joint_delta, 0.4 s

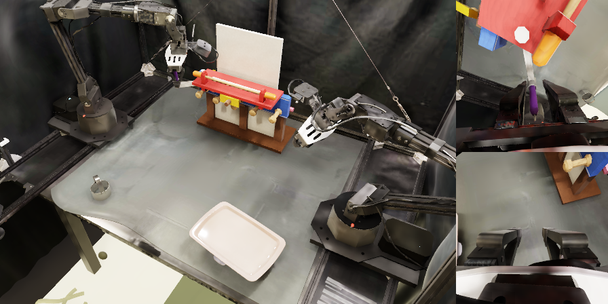R joints -18 -55 51 0 58 -1, 64 -266 214, 18 55 -82, 96 -28 2, 29. L joints 27 -9 14 0 84 -5, 146 200 214, 1 -1 -100, -85 -53 0, 31. Camera -682 -461 855, 64 36 -68, 49 -87 0

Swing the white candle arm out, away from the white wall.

R500500500500500500501 L458521486501501350499
